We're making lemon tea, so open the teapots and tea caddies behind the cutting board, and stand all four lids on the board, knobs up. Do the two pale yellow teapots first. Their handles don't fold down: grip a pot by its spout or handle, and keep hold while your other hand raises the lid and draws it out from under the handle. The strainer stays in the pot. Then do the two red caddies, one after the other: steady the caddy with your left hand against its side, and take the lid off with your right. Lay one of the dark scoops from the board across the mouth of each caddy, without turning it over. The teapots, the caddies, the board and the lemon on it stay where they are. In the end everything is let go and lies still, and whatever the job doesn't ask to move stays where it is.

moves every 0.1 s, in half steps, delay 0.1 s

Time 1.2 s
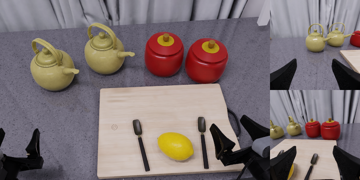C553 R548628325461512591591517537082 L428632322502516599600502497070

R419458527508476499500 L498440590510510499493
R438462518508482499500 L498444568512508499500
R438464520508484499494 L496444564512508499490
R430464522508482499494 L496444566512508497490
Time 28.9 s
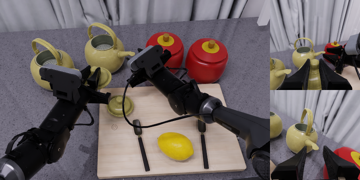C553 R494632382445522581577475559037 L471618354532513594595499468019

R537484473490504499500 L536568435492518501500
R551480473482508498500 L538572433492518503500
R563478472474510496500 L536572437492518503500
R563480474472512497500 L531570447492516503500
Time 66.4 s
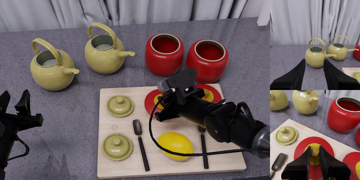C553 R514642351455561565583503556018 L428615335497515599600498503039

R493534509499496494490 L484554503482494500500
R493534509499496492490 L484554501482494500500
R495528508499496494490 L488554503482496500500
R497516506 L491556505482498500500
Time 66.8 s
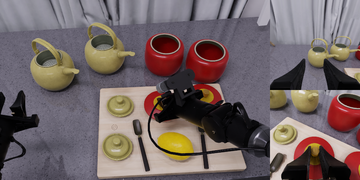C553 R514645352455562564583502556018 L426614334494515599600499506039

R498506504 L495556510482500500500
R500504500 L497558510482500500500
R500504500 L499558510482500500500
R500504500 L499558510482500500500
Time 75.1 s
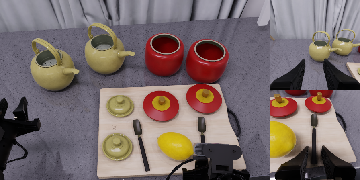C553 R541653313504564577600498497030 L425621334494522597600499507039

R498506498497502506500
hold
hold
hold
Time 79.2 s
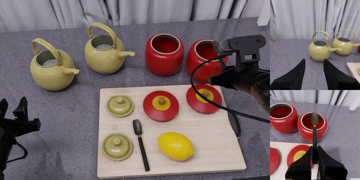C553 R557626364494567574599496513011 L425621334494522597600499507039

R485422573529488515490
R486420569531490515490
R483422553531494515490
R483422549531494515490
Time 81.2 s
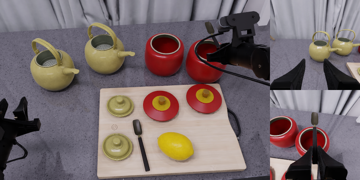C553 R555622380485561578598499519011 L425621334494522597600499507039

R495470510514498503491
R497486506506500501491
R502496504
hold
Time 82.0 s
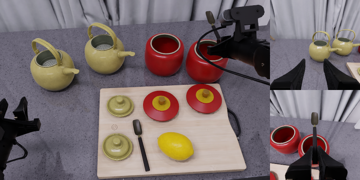C553 R554618381484557581598500519011 L425621334494522597600499507039

R500548502490500497491
R500560500486500499491
R500564500486500499491
R500560498486500497491
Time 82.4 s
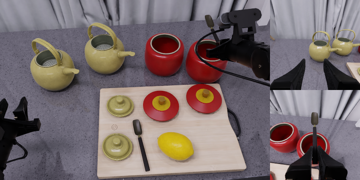C553 R555623382485560579598500519011 L425621334494522597600499507039

R500552498488500499491
R498538498492500499491
R498534498494498499491
R498534498
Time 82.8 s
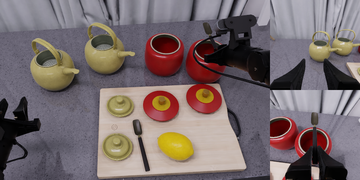C553 R555627382485562577598500519011 L425621334494522597600499507039

R498536498
R500538498494500499491
R500538496494500499491
R500532496494500499491
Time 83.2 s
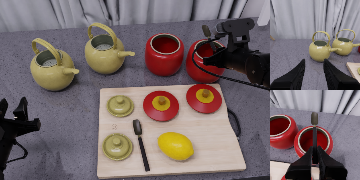C553 R555630382485562577598499520011 L425621334494522597600499507039

R500526496
R498520496
R498518496
R498520496
R498518496
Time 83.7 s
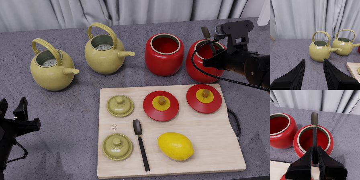C553 R555631382485562577598499519011 L425621334494522597600499507039

R498516496
R498512498
R500506498
hold
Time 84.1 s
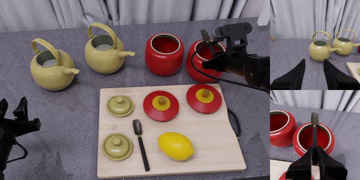C553 R555633381485564576598499520011 L425621334494522597600499507039

hold
hold
R500500500500500500517
R500500500500500500517
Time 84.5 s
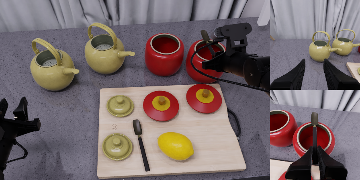C553 R555634381485564576598499520012 L425621334494522597600499507039

R500500500500500500513
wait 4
R500486498
R501472494
R497454486
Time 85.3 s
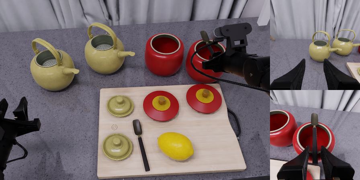C553 R555633381485564575598499520026 L425621334494522597600499507039

R492438475
R476444456
R462460438498500500500
R461480440
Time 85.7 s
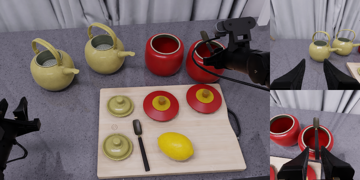C553 R551625376484563576598500520026 L425621334494522597600499507039

R462496436
R460504432496500498500
R456506428494500497500
R471506447
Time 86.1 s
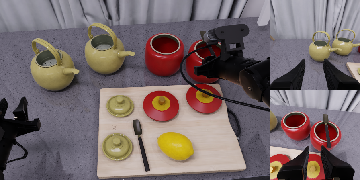C553 R543624365483564575598501521026 L425621334494522597600499507039

R471508449
R467510443496500496500
R460514434494500495500
R472512451497500494500
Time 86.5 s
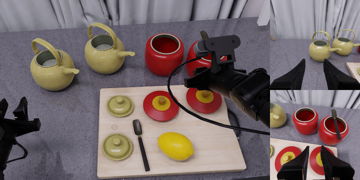C553 R536624357481564574598503522026 L425621334494522597600499507039

R472516453497502494500
R466520451495502491500
R457524444495502491500
R471520461497504490500
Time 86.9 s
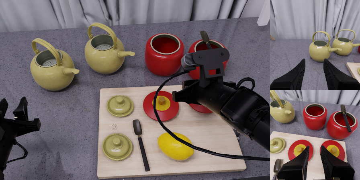C553 R528624348479565573597505524026 L425621334494522597600499507039

R473520461497504490500
R470522459497504488500
R460526450497504486500
R477524466499506486500
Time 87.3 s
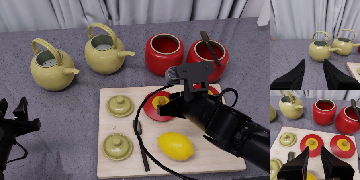C553 R519626339477566572597507525026 L425621334494522597600499507039

R479526468499506486500
R475530466497506484500
R473532465500506482500
R471532463500506482500
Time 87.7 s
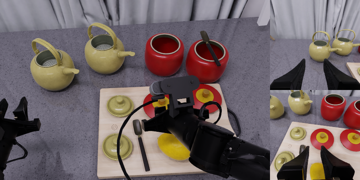C553 R509629330475568569596508527026 L425621334494522597600499507039

R469528463502506482500
R477530462504506482500
R485534463506506482500
R501536470506506482500
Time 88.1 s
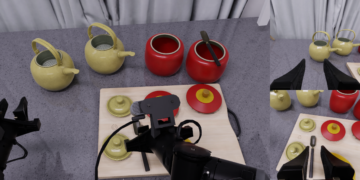C553 R500632320473570567596510528026 L425621334494522597600499507039

R514542475506506480500
R522542482506508480500
R525540488508508479500
R528528501510508479500
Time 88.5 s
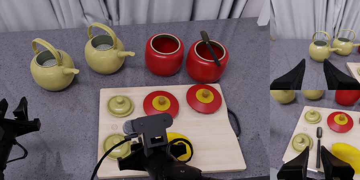C553 R498637314472571565595511529026 L425621334494522597600499507039

R530526505510508479500
R530524507510508479500
R529522509510508479500
R529522511510510479500
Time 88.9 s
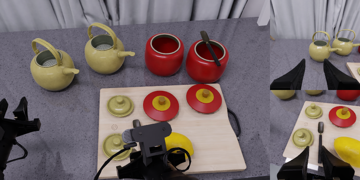C553 R498640311473572564595511529026 L425621334494522597600499507039

R529522513512510479500
R529522513512510479500
R531522517510512479500
R532524521508514477500
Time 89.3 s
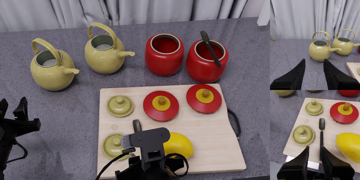C553 R497643309473573563596512527026 L425621334494522597600499507039

R534520523510514477500
R534514521510512479500
R532506521512512481500
R532504521512510481500
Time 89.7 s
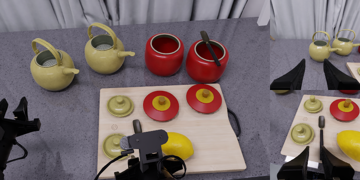C553 R497645309475574563596511526026 L425621334494522597600499507039

R532504521512510479500
R532504521512510479500
R530502521510508483500
R523498516509506487500
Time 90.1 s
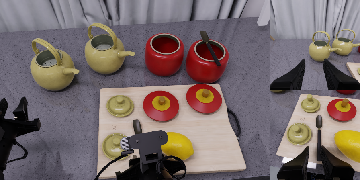C553 R499646310480573565597505524026 L425621334494522597600499507039

R515496509505504492500
R512498505503504494500
R506498503
hold
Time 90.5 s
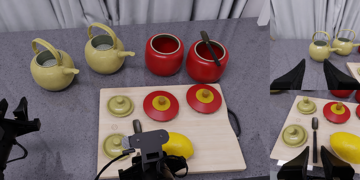C553 R501645311484572567598501522026 L425621334494522597600499507039

hold
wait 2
R500516500496498500500
R500528500494498497500
R500534500492498497500
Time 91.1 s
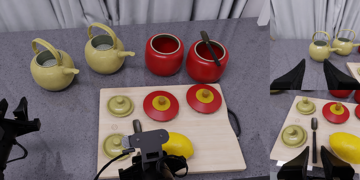C553 R501646312485572567598501521026 L425621334494522597600499507039

R500530498494498497500
R500528496494498499500
R500526496492498499500
R500526498492500499500
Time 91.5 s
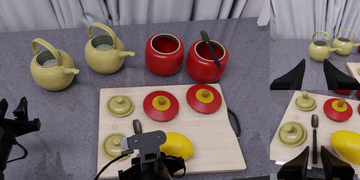C553 R501649312485574566598500522026 L425621334494522597600499507039

R502528498492500499500
R500528496492498499500
R500526496492498501500
R502520496494500501500
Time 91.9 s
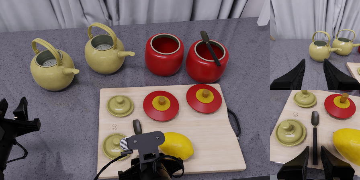C553 R501652312486576564598499522026 L425621334494522597600499507039

R502514496
R502512496
R502510496
R502510496
R502508496
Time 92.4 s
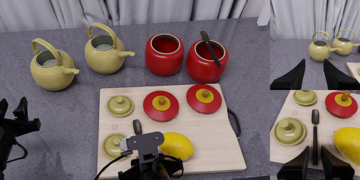C553 R501653312486576563597499522026 L425621334494522597600499507039

R502506496
R502504496
hold
hold
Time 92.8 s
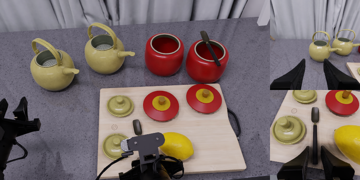C553 R501654312486577562597500522026 L425621334494522597600499507039

hold
R500500500500500500492
R500500500500500500492
R500500500500500500486
R502500500500500500488
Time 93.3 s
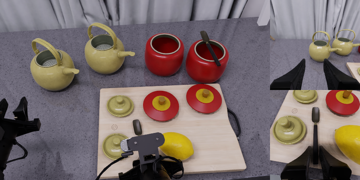C553 R501654311486577562597500523017 L425621334494522597600499507039

R502500500500500500491
R502500500500500498492
R500500500500500498495
R500500500500500500495
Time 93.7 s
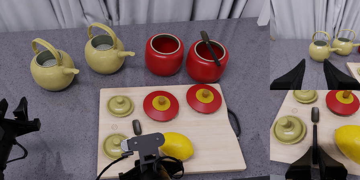C553 R501654311485577562597500523011 L425621334494522597600499507039

R500484500504500500491
R502468500508500501491
R501442506514500503491
R499420514518500504491
R496400546516496503491
R495392576514490501491
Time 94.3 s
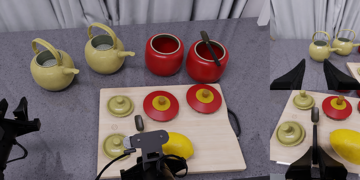C553 R502648313485574565598501521011 L425621334494522597600499507039

R503398601510488501491
R512408614506488501491
R515428604504486500491
R512442591506484503491
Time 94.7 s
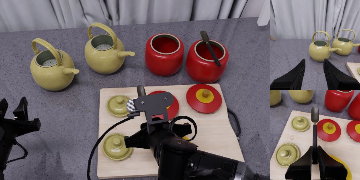C553 R506633330485573567597499523011 L425621334494522597600499507039

R510456583506484505491
R500466564505486507491
R498464564505486507491
R500458570507486509491
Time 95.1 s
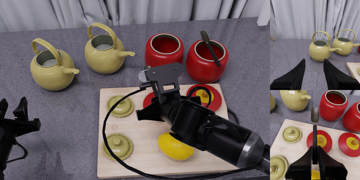C553 R511630340484574565596497526011 L425621334494522597600499507039

R503452581507486509491
R496456566509488509491
R496454568511488511491
R499452574511486511491
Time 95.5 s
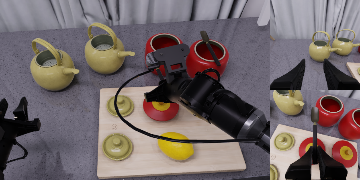C553 R515628352484576563596497529011 L425621334494522597600499507039

R500448582511486511491
R504446587513486513491
R506446587513486513491
R500450566513488511491
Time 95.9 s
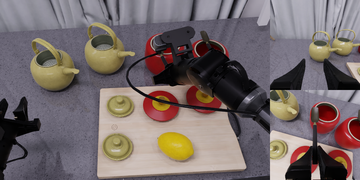C553 R519627363481577561595497532011 L425621334494522597600499507039

R498450562515490511491
R500448564515490511491
R504446569515490513491
R504444569515492513491
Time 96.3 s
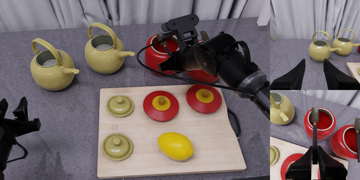C553 R524627373479578560593497536011 L425621334494522597600499507039

R498444560517492514491
R493444556517492514491
R486442539517494514491
R483442535519494514491
